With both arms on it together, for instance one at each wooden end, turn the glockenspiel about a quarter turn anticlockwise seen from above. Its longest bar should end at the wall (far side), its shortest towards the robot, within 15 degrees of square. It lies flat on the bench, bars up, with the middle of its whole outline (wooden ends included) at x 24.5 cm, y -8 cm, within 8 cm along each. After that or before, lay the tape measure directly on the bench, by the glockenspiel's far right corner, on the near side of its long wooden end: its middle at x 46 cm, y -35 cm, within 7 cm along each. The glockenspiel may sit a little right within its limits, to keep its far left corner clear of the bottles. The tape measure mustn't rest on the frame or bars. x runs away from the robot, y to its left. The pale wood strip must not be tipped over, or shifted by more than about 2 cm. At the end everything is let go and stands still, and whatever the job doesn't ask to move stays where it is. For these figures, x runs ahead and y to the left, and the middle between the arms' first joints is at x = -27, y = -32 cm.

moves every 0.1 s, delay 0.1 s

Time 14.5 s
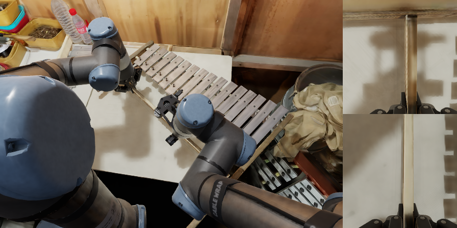C563 R494680321486597522572494569014 L448680369504600503572495569013

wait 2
R500500501500497501490 L496501496500497500490
R500500502500494500490 L491501492500494500490
R499500503500492500490 L486501488500491500490
R500500504500490500490 L483501486500489500490
R499500505500489500490 L481500484500488500490
R500500504500491500490 L485500487500491500490
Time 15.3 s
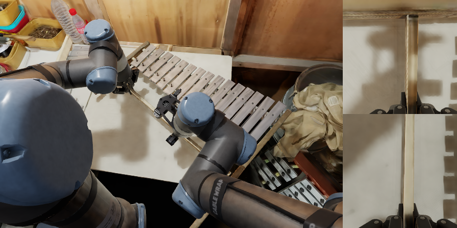C563 R493680322485597521567494574014 L445680366504600504567495574013

R500500504500491500490 L485500486500490500490
R500500504500490500490 L486501485500490500490
R500501505500489500490 L485501483500489500490
R500501505500488500490 L484501482500488500490
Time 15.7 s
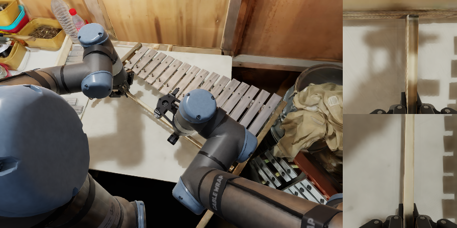C563 R493680322483597520562494579014 L442680363503600504562495579013

R500501506500488501490 L483501481500488500490
R500501505500490501490 L486501483500490500490
R500500505500490501490 L487500482499489500490
R501500506500489500490 L488500481499489500490
